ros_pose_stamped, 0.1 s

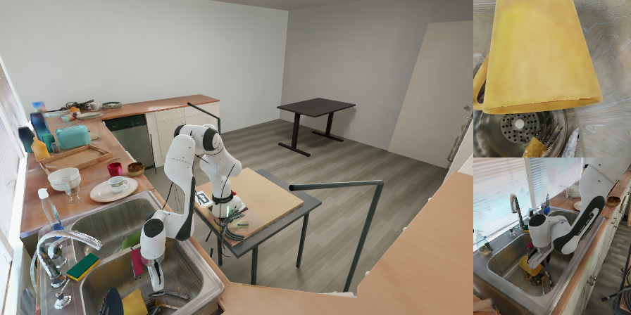R 532 249 -88, 11 -18 -98, -14 -98 17, 29. Camera 645 979 814, -55 -71 -44, -79 62 0
pose: {position: {x: 0.5323, y: 0.2492, z: -0.0876}, orientation: {x: 0.992, y: -0.064, z: 0.062, w: 0.089}}
gripper: {position: 0.0293}

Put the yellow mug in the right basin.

pose: {position: {x: 0.5390, y: 0.2399, z: -0.0698}, orientation: {x: 0.985, y: 0.028, z: 0.121, w: 0.118}}
gripper: {position: 0.0322}
